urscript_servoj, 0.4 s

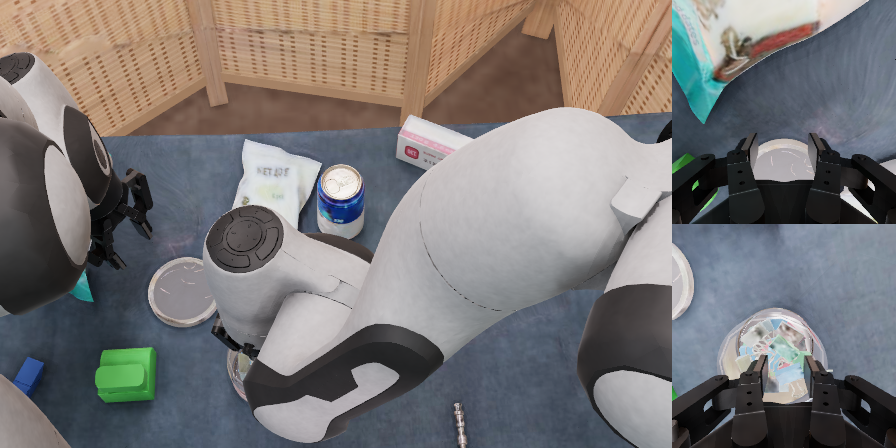R joints 17 11 35 -147 -16 155 37, 262 115 74, 0 -1 -100, -28 -96 1, 33. L joints 19 12 -8 -142 -12 146 -77, 431 311 63, -12 -17 -98, 81 -59 1, 46. Camera -51 50 1017, 47 -2 -88, -4 -100 0
servoj([0.3004, 0.1999, 0.6031, -2.5572, -0.2758, 2.7021, 0.6460]) # right
rq_move(157) # right
servoj([0.3337, 0.2173, -0.1416, -2.4840, -0.2060, 2.5411, -1.3498]) # left
rq_move(118) # left

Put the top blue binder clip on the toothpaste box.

servoj([0.3026, 0.2000, 0.6029, -2.5573, -0.2758, 2.7022, 0.6484]) # right
rq_move(232) # right
